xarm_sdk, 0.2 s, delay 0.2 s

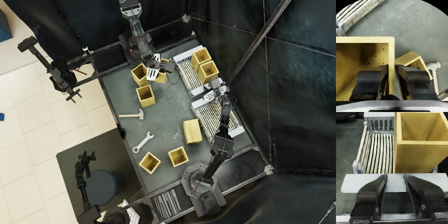R 289 38 100, -1 84 -54, 100 3 2, 30. L 7 161 274, 15 -12 -98, -58 -81 1, 7. Camera -143 -323 1426, 10 22 -97, 91 -41 0
right.set_servo_cartesian([288.8, 38.1, 99.8, 178.1, -57.5, 93.2])
right.set_gripper_position(480)
left.set_servo_cartesian([6.6, 160.6, 273.8, 179.7, -10.9, -35.7])
left.set_gripper_position(117)

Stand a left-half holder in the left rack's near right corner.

right.set_servo_cartesian([281.0, 37.5, 89.0, 179.4, -56.3, 93.0])
right.set_gripper_position(477)
left.set_servo_cartesian([71.8, 144.5, 251.3, 179.8, -11.0, -53.4])
left.set_gripper_position(0)
